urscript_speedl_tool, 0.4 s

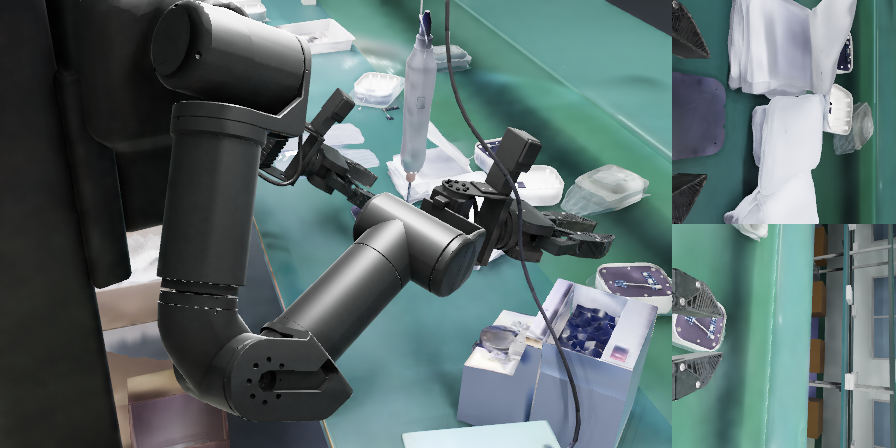R 353 599 961, 88 30 36, 38 0 -92, 34. L 89 716 1277, 80 56 20, 24 0 -97, 99. Camera 754, 0 51 86, 100 0 0

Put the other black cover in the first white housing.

speedl(in_tool([0.000, 0.000, 0.000, 0.00, 0.00, 0.00]), a=5) # right
rq_move(176) # right
speedl(in_tool([-0.036, 0.002, 0.022, 0.00, 0.00, 0.00]), a=5) # left
rq_move(23) # left
